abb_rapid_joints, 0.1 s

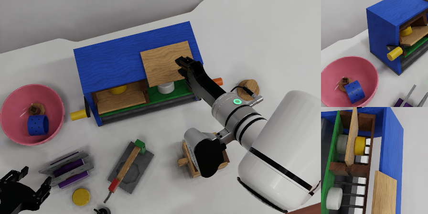R joints 120 115 -54 110 10 -74 -67, 458 -70 220, 84 25 -48, 47 11 88, 23. L joints -40 -42 6 -102 108 21 -8, 339 273 172, 51 -43 -74, -65 -76 0, 47. Camera 179 64 947, 28 -9 -96, -30 -95 0
T_ROB_R: MoveAbsJ [120.2,115.3,-53.7,109.6,10.4,-74.3,-67.0], vmax, fine, tool0;
T_ROB_R: g_MoveTo 22.8;
T_ROB_L: MoveAbsJ [-40.3,-41.9,6.2,-102.1,107.6,20.9,-8.0], vmax, fine, tool0;
T_ROB_L: g_MoveTo 46.9;

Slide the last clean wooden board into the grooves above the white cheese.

T_ROB_R: MoveAbsJ [101.1,129.7,-55.3,100.2,17.0,-100.8,-73.2], vmax, fine, tool0;
T_ROB_R: g_MoveTo 24.0;
T_ROB_L: g_MoveTo 47.0;
